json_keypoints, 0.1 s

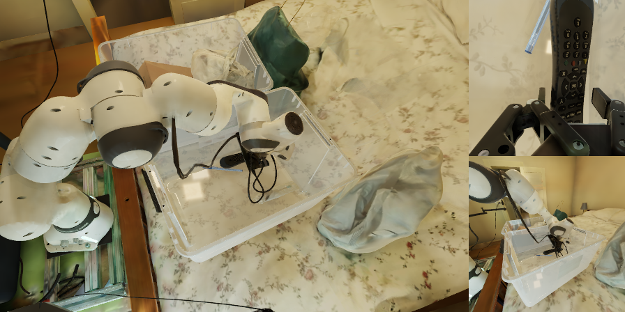R 594 113 -60, -25 26 -93, -10 95 29, 62. Camera 401 -362 908, 12 45 -89, 97 -26 0
{"arm": {"points": [623.8, 81.5, 51.6, 597.8, 73.9, -72.4, 590.0, 152.2, -48.2]}}

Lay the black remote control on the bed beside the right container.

{"arm": {"points": [627.5, 83.4, 50.6, 603.3, 73.3, -73.6, 594.3, 152.1, -50.9]}}
